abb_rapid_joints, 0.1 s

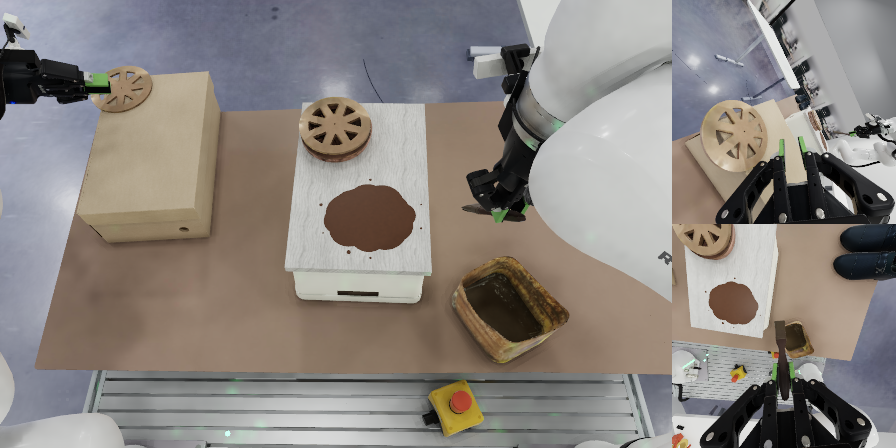R joints 20 -39 13 -130 7 96 21, 290 -187 341, 4 2 -100, 20 -98 -1, 20. L joints 12 31 21 -91 -77 79 62, 657 471 196, 21 -94 -28, -30 -33 89, 28. Camera -11 0 869, 47 4 -88, 0 -100 -4
T_ROB_R: MoveAbsJ [20.3,-38.8,12.7,-130.1,7.1,96.0,20.9], vmax, fine, tool0;
T_ROB_R: g_MoveTo 19.9;
T_ROB_L: MoveAbsJ [12.2,30.8,21.0,-91.0,-77.5,79.2,62.3], vmax, fine, tool0;
T_ROB_L: g_MoveTo 27.9;

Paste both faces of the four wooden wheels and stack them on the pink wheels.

T_ROB_R: g_MoveTo 0.0;
T_ROB_L: MoveAbsJ [15.0,35.1,21.0,-85.0,-77.6,77.5,61.0], vmax, fine, tool0;
T_ROB_L: g_MoveTo 28.6;
